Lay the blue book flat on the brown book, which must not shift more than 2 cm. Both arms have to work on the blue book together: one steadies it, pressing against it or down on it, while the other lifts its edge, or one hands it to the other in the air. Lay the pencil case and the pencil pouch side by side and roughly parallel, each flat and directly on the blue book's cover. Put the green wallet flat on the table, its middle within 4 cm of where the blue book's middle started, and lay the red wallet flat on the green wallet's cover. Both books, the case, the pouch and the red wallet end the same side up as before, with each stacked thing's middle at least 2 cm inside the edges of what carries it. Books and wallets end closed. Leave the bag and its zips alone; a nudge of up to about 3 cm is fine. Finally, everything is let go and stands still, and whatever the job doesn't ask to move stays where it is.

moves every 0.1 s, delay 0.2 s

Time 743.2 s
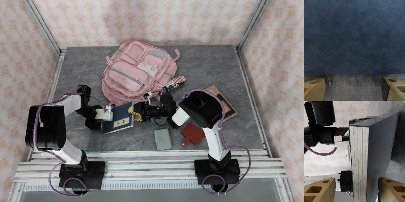C561 R470713347400506493506600498045 L434739347532595501504500400059

R500498501 L498499500
L498499500
L498500501
L498500501
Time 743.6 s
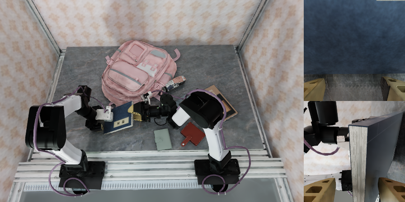C561 R470712347400505493506600498045 L434739346533594501504499400059

L498500501
L498500501
L498500501
L498501501
L498501501
R501508500499501494500
R502516499498501488500 L500501501
R502524499497501483500
R503531498496501479500 L501501501
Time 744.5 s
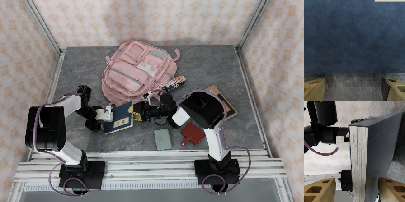C561 R470713347401508493508600499045 L434739346533595501503499400059

R504534498497501475493 L503501502
R504531499498500473493 L505501502
R500518503502500477483 L505500502
R498508505504500481487 L505500503
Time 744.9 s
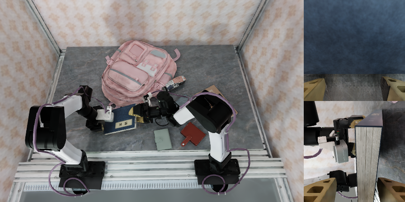C561 R472719346404527492528596497039 L435739346531595500503499400059

R500510505503501487466 L506500504
R502514504501501492473 L506500504
R502512504501501496484 L506500504
R497501503501500501486 L507499504
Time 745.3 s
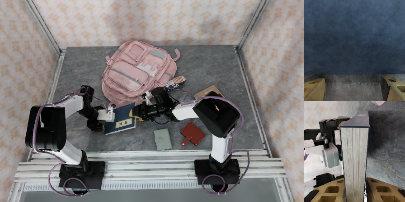C561 R473722346410543493543590500014 L436739345529596499503498400059

R496498503501500501487 L497497504501499497500
R496497504501500501487 L487495504501499497500
R497483503 L481482500500500497500
R497471503 L477469496498501497500
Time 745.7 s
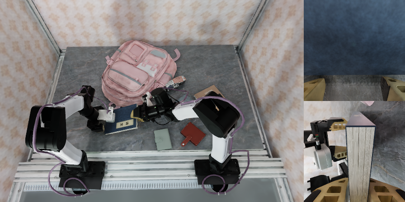C561 R473722346410543493543590500014 L435739345529596499503498400059

R503453503499500500490 L493459496500504498500
R508439504498501499490 L507454498501507499500
R519444507499506500490 L518464495501510500508
R531458509499510500490 L522474495501512501508
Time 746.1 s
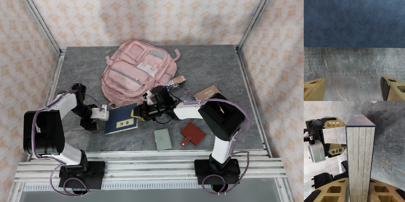C561 R474712345411544493545590499014 L430730344529596500504499400059

R539475512498514499490 L521481495501512501505
R545491511495515497490 L520483498502512502507
R546497509494515497490 L520483501503512503507
R546496508495514498490 L521483502504512504500
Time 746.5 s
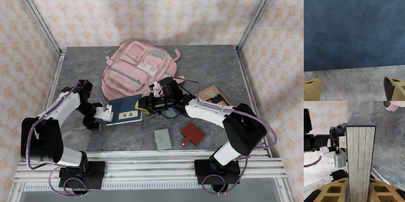C561 R484698347409542502542591499014 L438724341529596495489499401070

R546493508496514499490 L522485501505512504507
R545492508496514499490 L522485501505511504506
R545492508496514499490 L522485502505510504500
R545495507496513500490 L523485504505510504507
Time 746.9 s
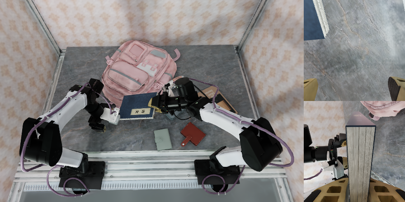C561 R498695349411543515542590492014 L447721339526596493472500404079

R545497506496513500490 L525487504505510504507
R544497504496511500490 L525489504505510504500
R542497502497509501490 L526493503505510504506
R542497502498509501490 L527496503504510504506
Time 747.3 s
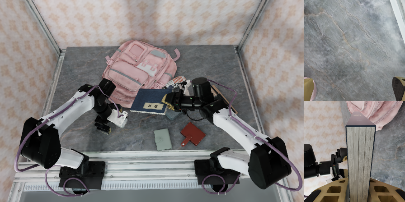C561 R515692353416544531541590483014 L457717337523597494456505410086

R541499500498508502490 L528498504504510504500
R540501500498508502490 L530500505504511504506
R540502501499507502490 L531501505505511504506
R539503501499507502490 L532502505505512504500
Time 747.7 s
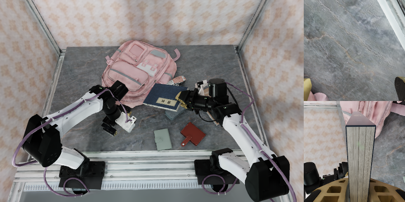C561 R530690355421543544538590479014 L466717334519598493443505418094

R539504501500507503490 L530503506505512503500
R538505501500507503490 L529504508505512503500
R538505501500507503490 L527505508506512502500
R523503499500502503490 L521503511506509501500
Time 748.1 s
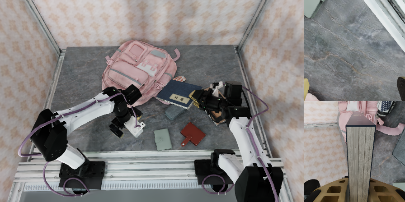C561 R543691358428543554535590475014 L474718331514599491433503426096

R522504500500502503490 L521504511506509501500
R526507502500504504490 L525504512506511501500
R535509505500507504490 L530506510506513501500
R527509504499505504490 L525506510506511500500
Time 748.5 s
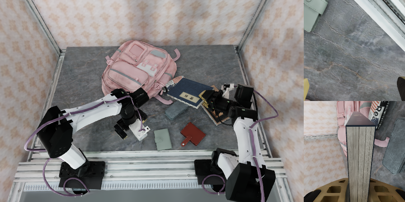C561 R553692359433543561534590474014 L479719330511599491426502433096

R525510503499504504490 L524506510506511500500
R527511503500505505490 L527507511506512500500
R535513504500507506490 L533509510507514500500
R526511503500505505490 L528508510506511500500
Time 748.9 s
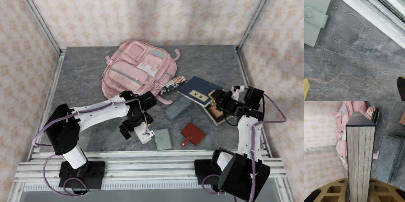C561 R566696361443543570531590470014 L485721328507599491418501443096

R526509505501504504490 L527509510506511500500
R529507507503505504490 L529509511506511500500
R538508509503508504490 L533511509506513500500
R532505509504507503490 L528511509506511500500
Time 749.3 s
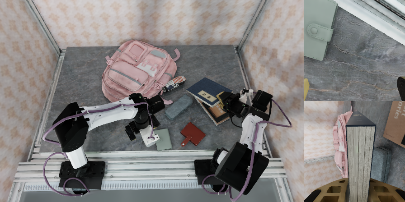C561 R577700362450545574527589465014 L491723327504600492412500453096

R529508510506505502490 L529512508506512500500
R529512510506505501490 L531513509506513500500
R531518509505506502490 L534514508506514500500
R523514507505504502490 L528512508505511500500
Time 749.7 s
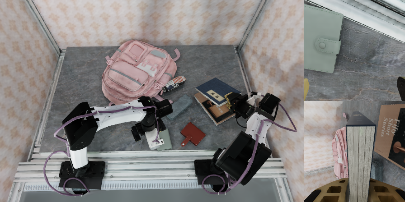C561 R587704364457544579524590463014 L498726325501600494407499463096

R512513505504501503490 L525511508505509499500
R504513503503499504490 L524510509505508499500
R501516501502499505490 L524511509505507499500
R500516500501499506490 L523511509504506499500
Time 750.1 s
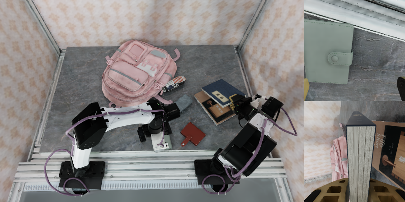C561 R591709365460544581524590463014 L502728324500600495404499471096

R500513500501499506490 L520510509504505499500
R501510501502499505490 L519509510504505499500
R500509500502499505490 L518509509504505499500
R500509500502499506490 L517510509504505499500
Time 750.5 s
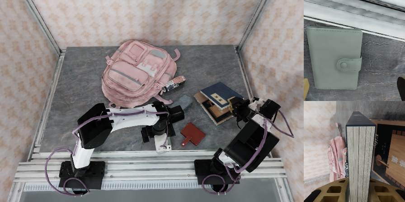C561 R590713365460545580522590461014 L505729324500600495403498475096

R499509500501499506490 L516510508503504499500
R499508500501499506490 L516509509503504499500
R499504500502499506490 L515508510503503499500
R499503500502499505490 L513507510504502499500
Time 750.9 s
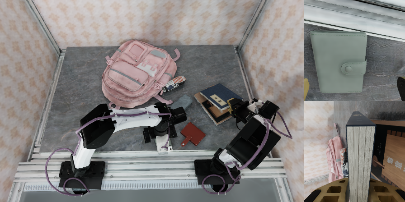C561 R590716364460545580521589461014 L508730323499600495402498478096

R499502500502498505490 L511507510504502499500
R499502500502498506490 L510507509503502499500
R499501500502499506490 L510507510503502499500
R499500500502499506490 L509506509503501499500
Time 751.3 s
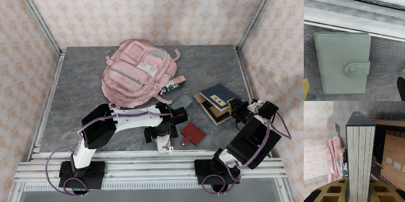C561 R591717364460545580521589461014 L509731324499600496402498479096

R498499500502499504490 L507504507
R498499500501499504490 L504501505
R498499500501499503490 L502500503
hold
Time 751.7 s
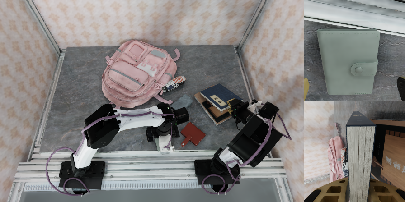C561 R590717364458542580519591462014 L510732325500600498402499480096

hold
hold
hold
hold
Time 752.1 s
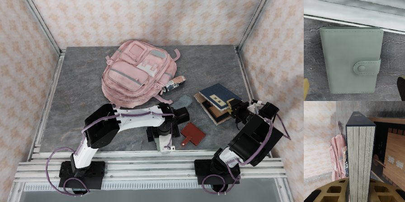C561 R590716364456541580518591463014 L511732326500600499402500480096

R499506503498501500490 L501505498
R498512507 L502510496
R498517503493501497514 L502514496
R499520499487501494511 L500516496
R503526492481501489521 L498518496
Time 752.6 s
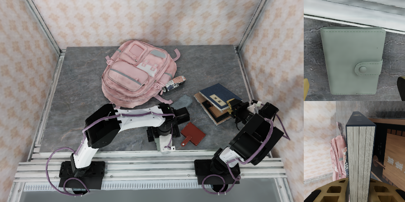C561 R590719365456541580516591462014 L512733326501600499402501480096

R507534485475501486512 L495520495
R509535484475500486511 L493522494499500503500
R508534483475500487505 L493522494499500503500
R506529482478499490500 L493520494
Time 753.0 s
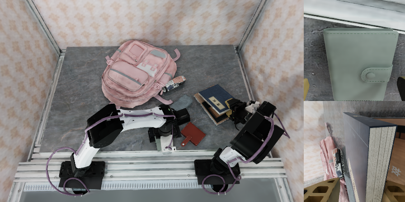C561 R591724364461554574523584451037 L513737326502600499402502480096

R505522481481498491500 L493518494
R507515477485498493500 L493515494
R508511472488498495500 L493513495
R509505469490499497500 L493513495499499502460
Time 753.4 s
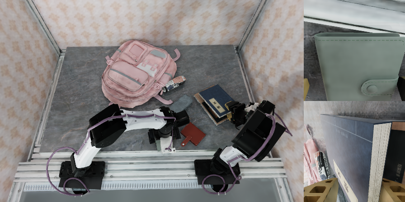C561 R592729360464566566529575441039 L513740326502600499402501481096

R510499468491499497500 L493514495498499502460
R506486477492498498500 L493511495498499502475
R501476484493498498500 L493507494498500502481
R494471492492499497500 L493504494498500503481
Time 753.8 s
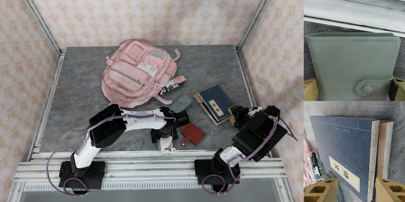C561 R597728354466568565528573438039 L513740326501600500402501481072

R491472495491500497500 L492501494498499503481
R488477499489502496500 L492486495498499503490
R486482503487504495500 L492471495498499503490
R489489501487505495500 L492466495498499503490
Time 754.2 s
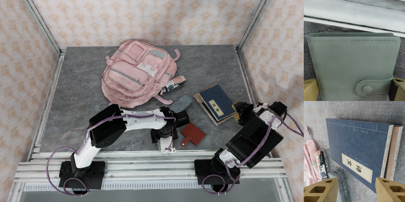C561 R596717357468568566533573440039 L513739326501600500402501481072

R488494506486507491509 L487471499498491502490
R487498513485509487509 L479478502498482502490
R482499521485509483510 L474480505499475502490
R487495527488511479506 L471480508499472501490
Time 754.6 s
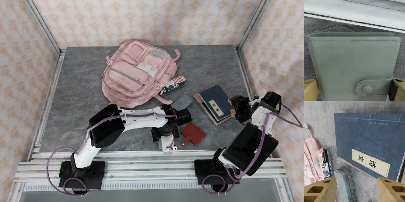C561 R586715361469575558537566434049 L512735327500600499403500475072

R500494522492512480500 L472482506499476501490
R501495523493512480506 L471485506499476501490
R499498524492511480505 L471486505498476502490
R498499521493509482500 L474487503498480501490
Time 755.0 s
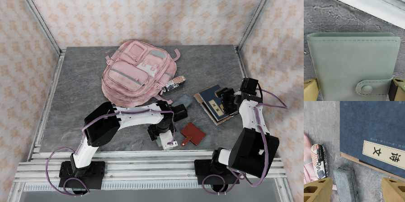C561 R579713367479582554543557430055 L508733330501600500410501457072

R496499523494508482505 L475486505499478501490
R496500524494509481505 L473486504499477501490
R497499521495507483500 L476486502499480501490
R495501521494507481500 L474486504499478500490
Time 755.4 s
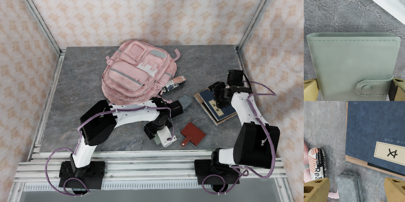C561 R571714375486586549548549427062 L504732333500600500419500441072

R495503522494508479500 L473486506499476500490
R497502517494507481500 L476488503499481501490
R496505514492507480500 L477488505499479500490
R498506514490507477500 L475488504499477500490
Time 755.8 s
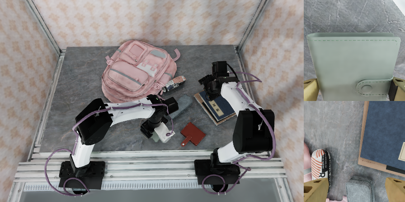C561 R562714385494588546554542427062 L499731336500600500432500427072

R500505510492506479500 L477489502499481500490
R497508510491505478500 L476488504499479500490
R498508509489506476500 L476488504499477500490
R500505510491505478500 L478490502499481500490
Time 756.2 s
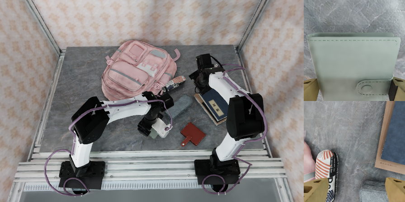C561 R557717391503591542557533425062 L495730338500600500445500417072

R497507509491504476500 L477490503499479500490
R499509506489505474500 L476490503499477500490
R502506505491505476500 L479490501499481500490
R498508507491503477500 L478490502500480499490
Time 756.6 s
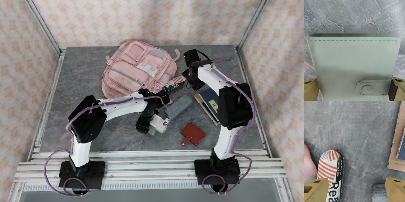C561 R549719399512592537559523423062 L490730341499600500461499408072

R500507505490503476500 L478490502500479499490
R501504508492503477500 L479491502500481499490
R497507508493502478500 L480491505500478499490
R497507506493502478500 L479492506500476499490
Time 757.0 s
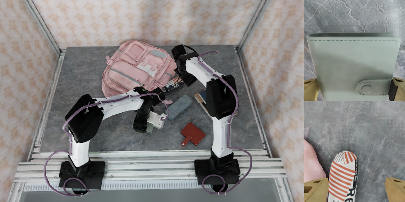C561 R540722408520592533561515422062 L485730344499600499479499402072

R502504504494502480500 L481492503500480499490
R506503499495501480500 L481493504501478498490
R511502492494501480500 L481493504501476498490
R514499492495502482500 L484496507502474497490
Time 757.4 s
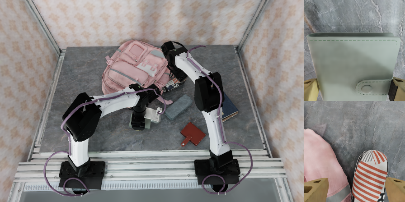C561 R535724414524592532562511422062 L481730346498600499495499400072

R515499491496501483500 L487497511503474496490
R518500487495501483500 L489504508503481496490
R518500487496501484500 L490508504502488497490
R517499488496501484500 L490510501502493498490
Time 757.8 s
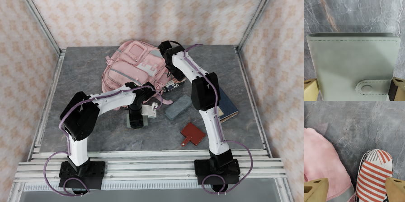C561 R534724415526591531562509422062 L477732349498600499517500401072

R516499489497501484500 L493508501502495498490
R515499490497501485500 L493508501501496498490
R514498492498501487500 L493507501501497498490
R514496495499501490500 L493507500500497499490
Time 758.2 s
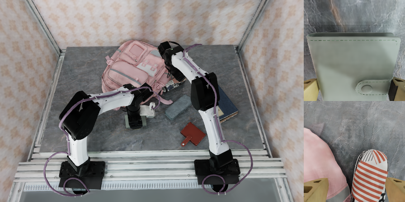C561 R535725413531591529562504422062 L476735349499600500519500402072

R512495499500501493500 L493508498
R509496501501501496500 L494509497
R505497502 L493510496
R503500501 L493508496
